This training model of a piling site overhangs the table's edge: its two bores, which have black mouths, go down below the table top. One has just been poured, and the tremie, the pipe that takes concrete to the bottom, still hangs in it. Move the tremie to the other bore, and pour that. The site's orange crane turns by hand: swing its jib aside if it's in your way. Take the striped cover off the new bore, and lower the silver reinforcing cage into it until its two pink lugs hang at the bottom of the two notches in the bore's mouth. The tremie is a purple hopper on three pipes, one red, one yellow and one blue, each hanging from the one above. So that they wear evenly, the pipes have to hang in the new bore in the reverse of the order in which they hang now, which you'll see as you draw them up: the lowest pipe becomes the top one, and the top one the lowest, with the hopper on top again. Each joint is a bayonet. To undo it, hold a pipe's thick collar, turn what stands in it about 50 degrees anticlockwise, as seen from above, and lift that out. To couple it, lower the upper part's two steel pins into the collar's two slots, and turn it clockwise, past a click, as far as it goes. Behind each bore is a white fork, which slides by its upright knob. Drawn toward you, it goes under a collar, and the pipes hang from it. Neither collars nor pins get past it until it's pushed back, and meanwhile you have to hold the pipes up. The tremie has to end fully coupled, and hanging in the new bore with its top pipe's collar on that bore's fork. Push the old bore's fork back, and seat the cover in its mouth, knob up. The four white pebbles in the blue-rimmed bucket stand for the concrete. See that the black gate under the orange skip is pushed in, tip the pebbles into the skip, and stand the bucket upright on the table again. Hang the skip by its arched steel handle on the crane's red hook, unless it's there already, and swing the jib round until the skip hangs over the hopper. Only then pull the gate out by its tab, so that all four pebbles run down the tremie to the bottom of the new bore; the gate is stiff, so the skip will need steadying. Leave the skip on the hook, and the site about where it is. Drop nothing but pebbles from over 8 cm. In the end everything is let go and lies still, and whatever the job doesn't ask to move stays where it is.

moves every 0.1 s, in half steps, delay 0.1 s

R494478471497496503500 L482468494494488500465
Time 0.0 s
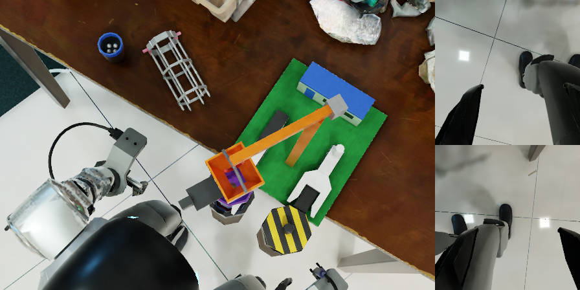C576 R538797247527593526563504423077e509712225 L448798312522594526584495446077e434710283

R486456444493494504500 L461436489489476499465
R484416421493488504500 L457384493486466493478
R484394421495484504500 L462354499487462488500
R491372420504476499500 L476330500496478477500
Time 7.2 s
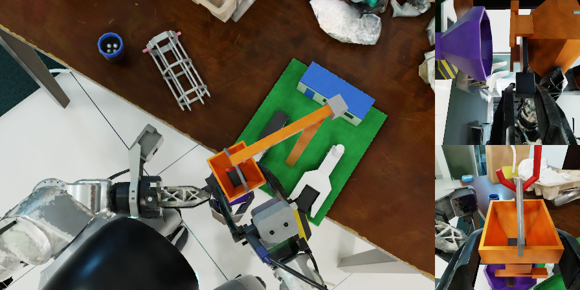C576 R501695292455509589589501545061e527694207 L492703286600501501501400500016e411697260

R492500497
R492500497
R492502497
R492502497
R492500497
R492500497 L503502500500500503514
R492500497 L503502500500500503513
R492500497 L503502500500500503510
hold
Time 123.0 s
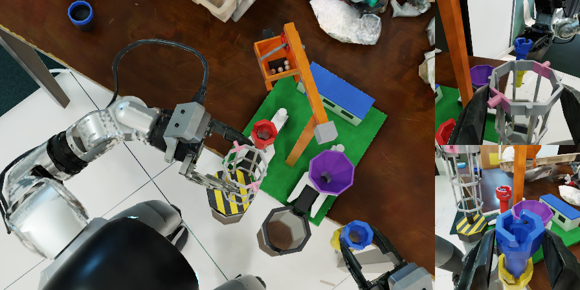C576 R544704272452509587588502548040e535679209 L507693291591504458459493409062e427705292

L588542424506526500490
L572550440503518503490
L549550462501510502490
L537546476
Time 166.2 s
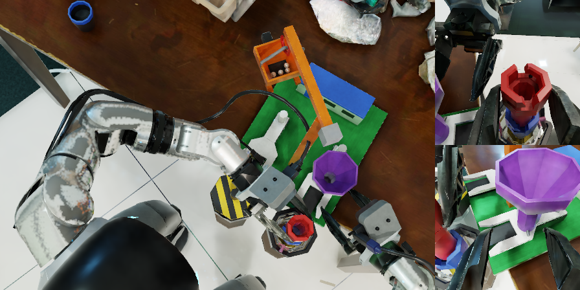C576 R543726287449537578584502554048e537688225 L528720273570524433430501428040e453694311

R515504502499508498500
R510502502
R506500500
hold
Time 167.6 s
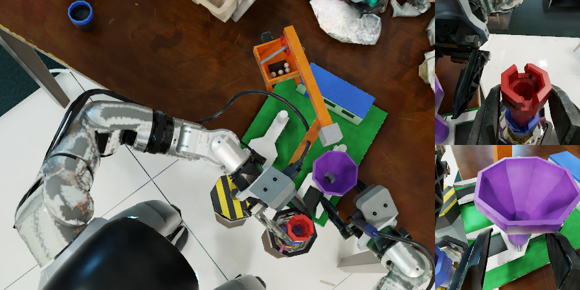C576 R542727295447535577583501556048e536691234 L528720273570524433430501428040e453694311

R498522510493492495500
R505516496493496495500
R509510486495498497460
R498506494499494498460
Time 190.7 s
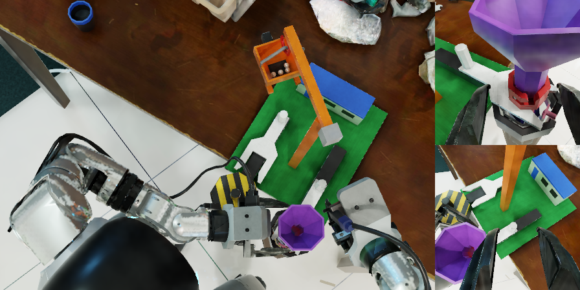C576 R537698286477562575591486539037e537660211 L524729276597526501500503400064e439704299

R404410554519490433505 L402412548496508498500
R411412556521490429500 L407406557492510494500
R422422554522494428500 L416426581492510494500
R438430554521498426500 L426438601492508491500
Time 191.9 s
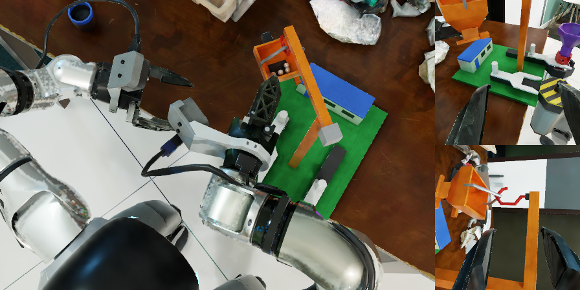C576 R514673319537515592513401511043e527647260 L483702322596519481481498402064e415664310

R518482524519510479500 L472480559504494499500
R507486515512504490500 L484486540503492500500
R504482507510500494500 L491490523503494500500
R501484507509500495500 L493492522503494500500
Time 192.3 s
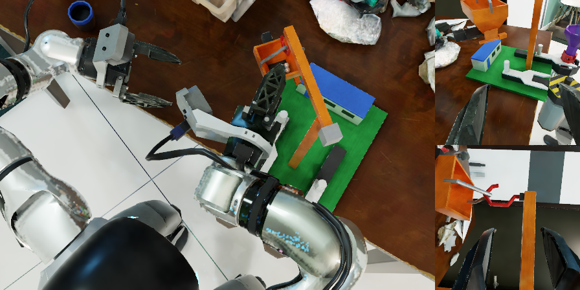C576 R517673322543505590502400505043e524647264 L479700329597517481481498402064e416665310

R499484508507500496500 L494492521504494502500
R498484507507500496500 L496492520504494502500
R498486507507498496500 L496492520504492502500
R497486505506498498500 L493492519506494500500
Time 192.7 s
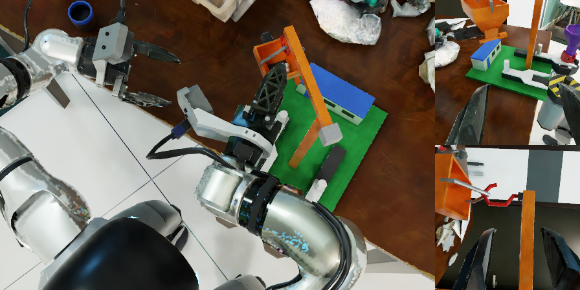C576 R517673322544504590501400504043e524647264 L479700329597517480480498402064e416665310

R497486505507498496500 L494492518506494500500
R497486505506498498500 L493492519506494500500
R497486505507498496500 L494492518504494502500
R497486505507498496500 L494492518504494502500
R497486505507498496500 L494492518504494502500
R497486505506498498500 L493492519504494502500
R497486505506498498500 L493492519504494502500
R498486507506498498500 L493492519504494502500
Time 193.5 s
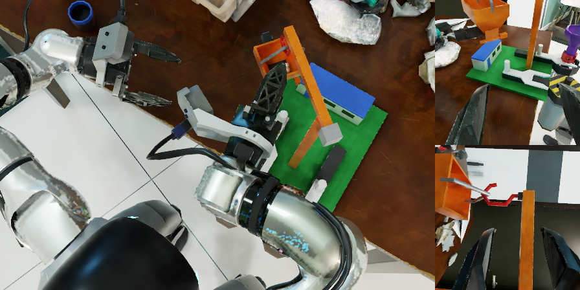C576 R517673322544504590501400504043e524647264 L479700329597517481481498402064e416665310

R498486507507498496500 L494492518504494502500
R495484507507498496500 L493492519504494502500
R497484505507500496500 L493492519504494502500
R497486505507500496500 L494492521506492500500
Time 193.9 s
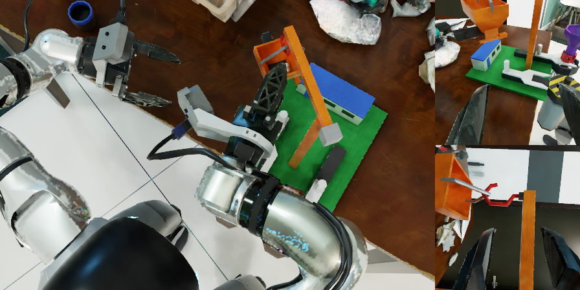C576 R517673322543504590501400504043e524647264 L479700329597517480480498402064e416665310

R498486507506500498500 L494492521506492500500
R498486507506498498500 L494492521506494500500
R498488507506498498500 L494492518504494502500
R497484505507498496500 L493492519504494502500
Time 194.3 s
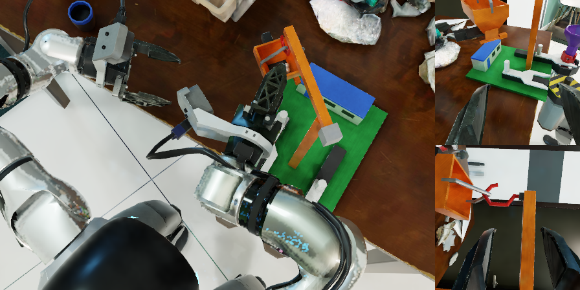C576 R517673322544504590501400504043e524648264 L479700329597517481481498402064e416665310

R497484505507498496500 L494492518504494502500
R497486505507498496500 L494492518504494502500
R497486505507498496500 L494492518504494502500
R523482514507500496509 L494492518504494502500
R548480522507500496509 L494492518504494502500
R554480525507498496505 L494492518504494502500
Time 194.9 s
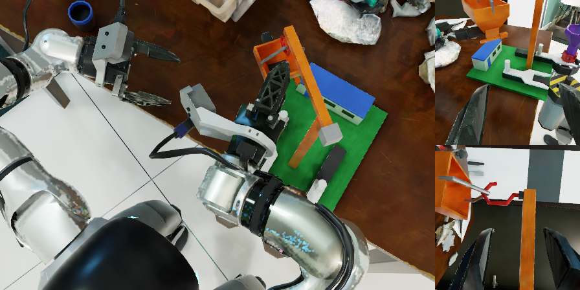C576 R520673323544505590502400504049e525647263 L479700329597517481481498402064e416665310

R544478526507496496500 L494492518504494502500
R520482520507496496500 L494492518504494502500
R507482515509496495500 L495494515503494500500
R499480508508498493460 L496496511
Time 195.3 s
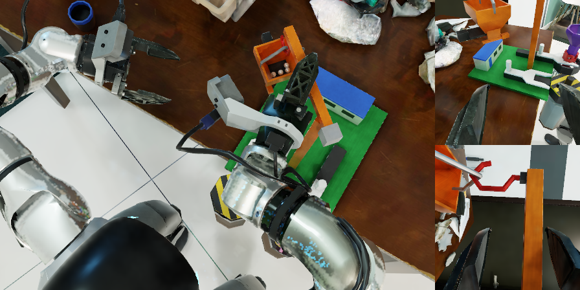C576 R527673326544505590502400504052e528647259 L479699330597518482481499402064e416665310

R498482507506498495460 L498498507
R498482507506498495461 L497500505
R498494504502498499480 L498500504
R498500504500498500487 L498500504
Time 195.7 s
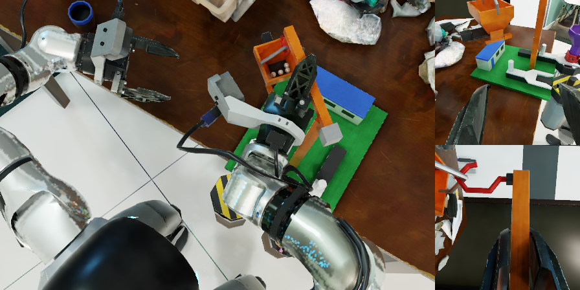C576 R527670326544500590500400500014e528647259 L479699331597518483482499402064e415665310

R498500504500500500487 L498500504
R498500504500500497486 L497500503
R498500504 L497500503
R497500505 L497500503
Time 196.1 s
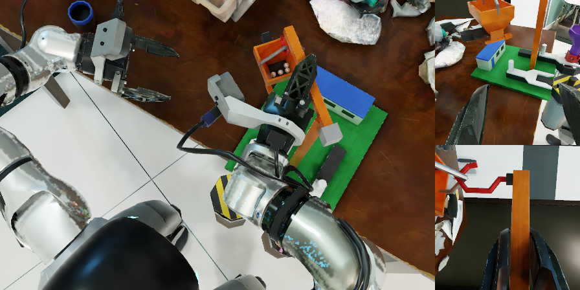C576 R527670326544500590500400500014e528647259 L479699331597518483483499402064e415665310

R493500504500496500490 L498500504
R487500503500492500490 L498500504
R483500502500490500490
R482500500499488498490
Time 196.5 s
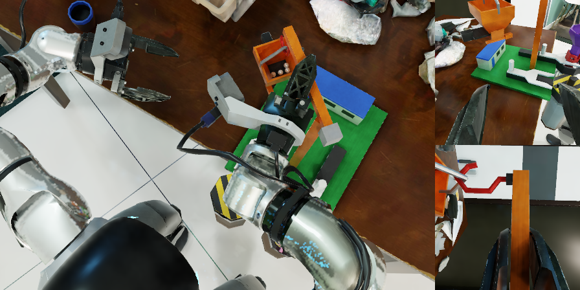C576 R527670326543500590501400500014e529647258 L479699331597518483483499402064e415665310

R477500498499488498490
R476500497499488498490
R476500497500488497490
R475500495500486497490
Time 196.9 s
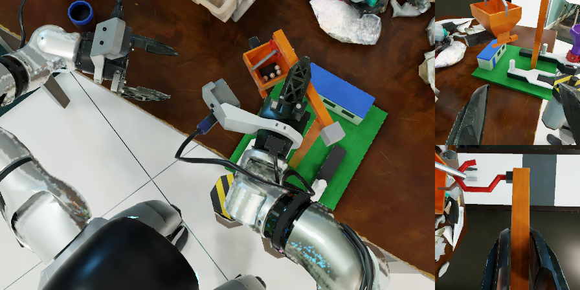C576 R524670325538500593501400500014e529646257 L479699331597518483483500401064e415665310

R475500495500484497490
R473500494499484498490
R472500492499484498490
R471500491499482498490
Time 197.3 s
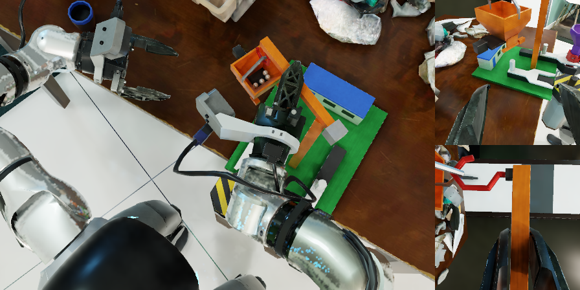C576 R521670324531500595501400500014e530646255 L479699331597518483483500401064e415665310

R471500488500480497490
R470500487500480497490
R471500485500480497490
R470500484499480498490
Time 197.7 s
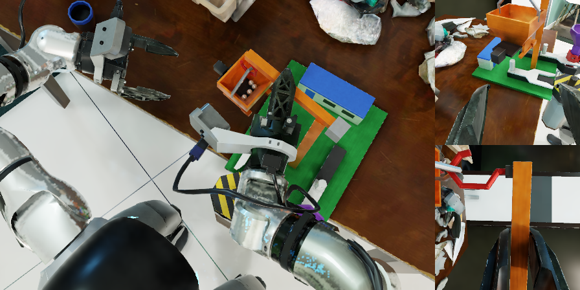C576 R518670321523500597501400500014e532645252 L479699331597518483483500401064e415665310

R470500481499478498490
R470500478500476497490
R473500475500474497490
R472500474502474499490
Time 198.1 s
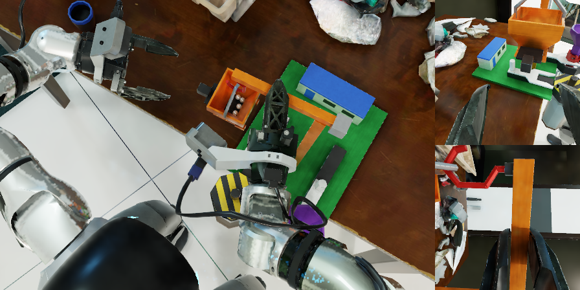C576 R515670317512501599501400501014e533644248 L479699331597518483483500401064e415665310

R475500471502474499490
R477500470502474499490
R480500467500472497490
R480500467500472497490
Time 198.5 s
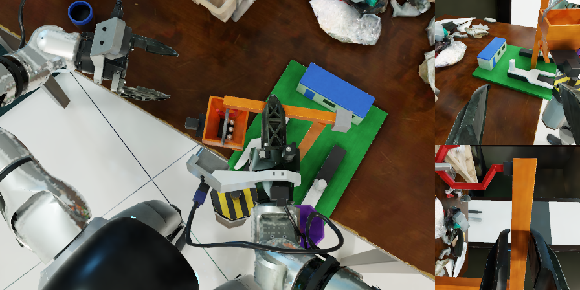C576 R513670312500501600502400501014e536643239 L479699331597518483483500401064e415665310

R483500465502472499490
R485500465503472497490
R487500464503470497490
R490500464502470496490
